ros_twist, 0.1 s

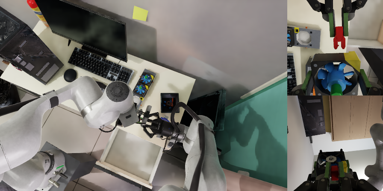R 414 -40 232, -20 97 10, -98 -20 1, 12. L 409 31 275, 0 2 -100, -98 -18 0, 72. Camera 294 -122 1147, 26 13 -96, 47 -88 1

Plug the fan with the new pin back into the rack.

right_twist: {linear: {x: 0.000, y: 0.000, z: 0.000}, angular: {x: -0.02, y: -0.01, z: 0.02}}
right_gripper: {position: 0.000}
left_twist: {linear: {x: 0.000, y: 0.000, z: 0.000}, angular: {x: 0.00, y: 0.00, z: 0.00}}
left_gripper: {position: 0.032}
